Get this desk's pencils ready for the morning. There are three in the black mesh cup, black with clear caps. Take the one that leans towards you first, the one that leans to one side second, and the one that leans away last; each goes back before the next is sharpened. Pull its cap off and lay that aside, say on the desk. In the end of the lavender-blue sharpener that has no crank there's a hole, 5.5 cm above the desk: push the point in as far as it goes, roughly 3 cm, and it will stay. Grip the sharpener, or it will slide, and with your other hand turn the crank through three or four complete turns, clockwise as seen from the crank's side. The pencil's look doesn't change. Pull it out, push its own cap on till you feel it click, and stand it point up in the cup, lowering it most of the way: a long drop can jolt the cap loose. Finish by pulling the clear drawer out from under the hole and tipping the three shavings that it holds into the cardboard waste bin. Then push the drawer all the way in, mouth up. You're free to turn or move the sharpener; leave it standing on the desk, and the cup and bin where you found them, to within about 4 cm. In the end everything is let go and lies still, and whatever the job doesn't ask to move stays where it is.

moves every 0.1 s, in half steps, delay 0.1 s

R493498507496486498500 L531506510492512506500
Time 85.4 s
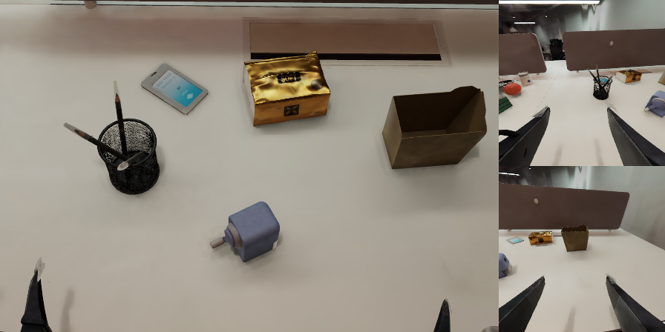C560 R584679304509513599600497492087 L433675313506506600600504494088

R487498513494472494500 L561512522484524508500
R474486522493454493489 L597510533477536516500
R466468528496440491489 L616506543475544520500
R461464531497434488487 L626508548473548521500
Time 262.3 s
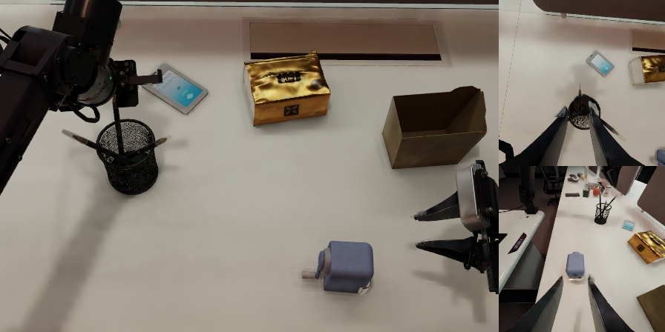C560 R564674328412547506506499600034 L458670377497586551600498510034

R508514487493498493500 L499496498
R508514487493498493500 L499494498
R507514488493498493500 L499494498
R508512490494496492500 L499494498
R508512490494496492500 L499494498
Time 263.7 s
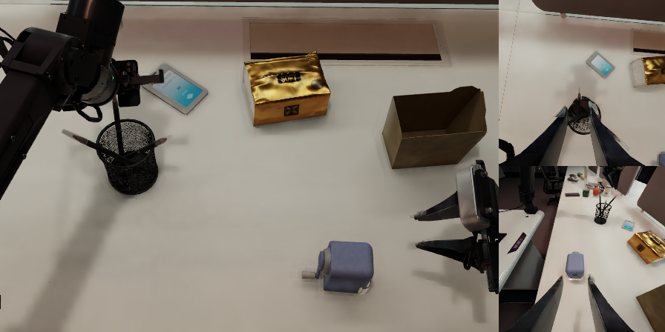C560 R564675328412547506506499600034 L458674379496586551599498510034

R508512487493496493500 L499550534
R507512488493498493500 L501544531
R507514488493498493500 L501524519
R508514490493498493500 L503508508
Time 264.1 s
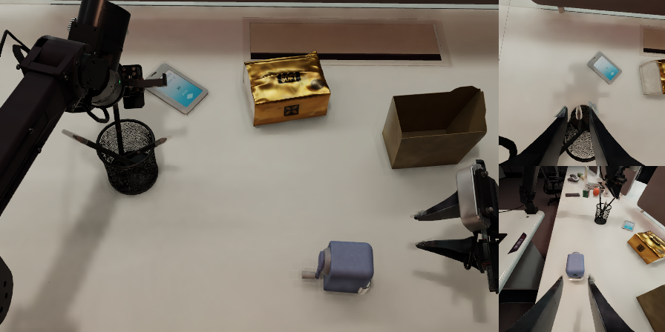C560 R564674328412547506506499600034 L457683385495586551599499511034

R508512490493498493500 L503496501502502499467
R507512488493498493500 L503494501502502499467
R507512488493498493500 L503496501499502498480
R508512490493498493500 L503494498499502498492
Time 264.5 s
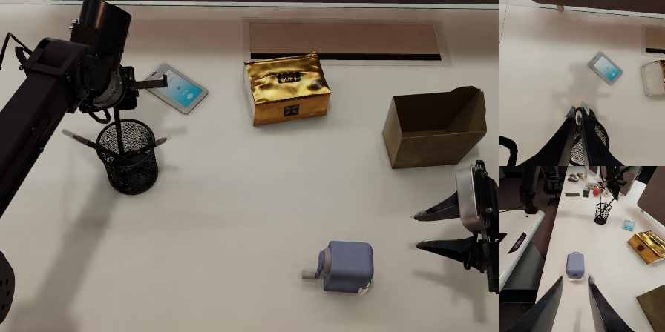C560 R564675328412547506506499600034 L457684386495586551599499511010

R508512490493498493500 L502496496499502498492
R508512490493498493500 L502500496500502500492
R507512488493496493500 L502500496
R507512488493496493500 L502496499
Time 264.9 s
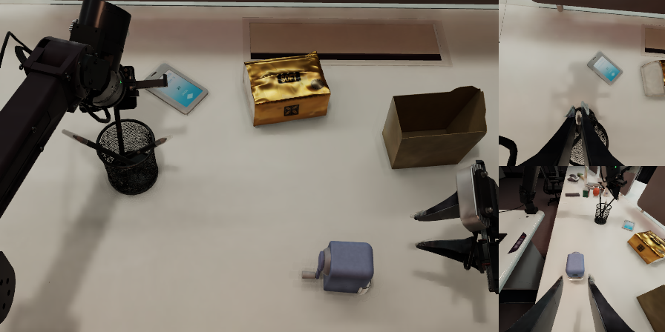C560 R564675328412547506506499600034 L457684386496586551599499510010

R506510491494498494500 L503476501504502499492
R506510491496498493500 L502460503507502500492
R506510491496498493500 L502436506514502503492
R506510491497498495500 L500420507518502502492
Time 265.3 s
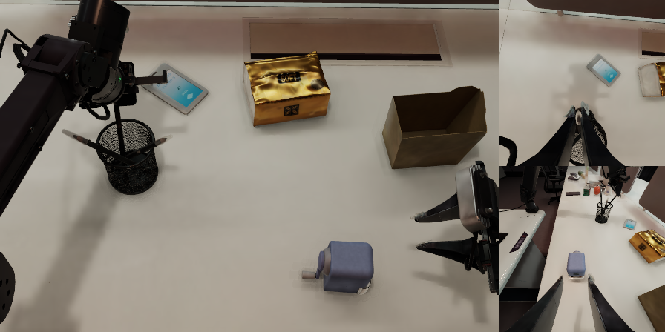C560 R564675327412548505506500600034 L457681387496585553599498510010

R504510492495498496500 L500412507521502503492
R504508492497498495500 L500410510522500504492
R504508492497498495500 L500414510521500505492
R504508492497498495500 L500416507521500505492
